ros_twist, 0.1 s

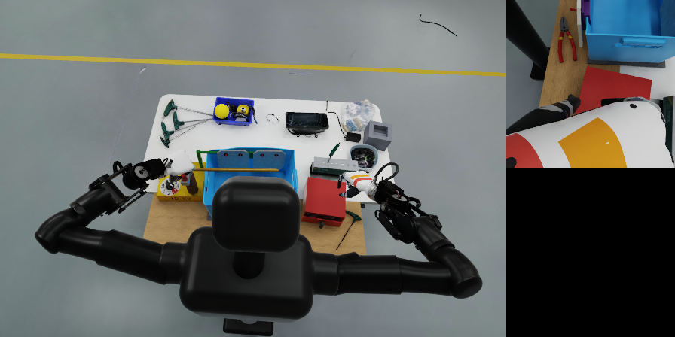R 340 -311 270, -6 60 -80, 99 11 0, 22, tips -40 129 184, -44 174 203, -47 126 145, -65 132 133, -87 137 128. L 359 262 281, -1 -2 -100, 68 -74 1, 14, tips 36 112 196, 39 162 208, 41 119 149, 61 124 139, 84 127 136. Camera -169 -10 1284, 50 2 -87, 6 -100 2

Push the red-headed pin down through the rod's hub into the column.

right_twist: {linear: {x: 0.000, y: 0.000, z: 0.000}, angular: {x: 0.00, y: 0.00, z: 0.00}}
right_gripper: {position: 0.027}
right_thumb: {thumb_x: 0.000, thumb_y: 0.000, thumb_z: 0.000}
right_index: {index_x: 0.000, index_y: 0.000, index_z: 0.000}
right_middle: {middle_x: 0.000, middle_y: 0.000, middle_z: 0.000}
right_ring: {ring_x: 0.000, ring_y: 0.000, ring_z: 0.000}
right_little: {little_x: 0.000, little_y: 0.000, little_z: 0.000}
left_twist: {linear: {x: 0.000, y: 0.000, z: -0.028}, angular: {x: 0.00, y: 0.00, z: 0.00}}
left_gripper: {position: 0.000}
left_thumb: {thumb_x: 0.000, thumb_y: 0.000, thumb_z: 0.000}
left_index: {index_x: 0.000, index_y: 0.000, index_z: 0.000}
left_middle: {middle_x: 0.000, middle_y: 0.000, middle_z: 0.000}
left_ring: {ring_x: 0.000, ring_y: 0.000, ring_z: 0.000}
left_little: {little_x: 0.000, little_y: 0.000, little_z: 0.000}
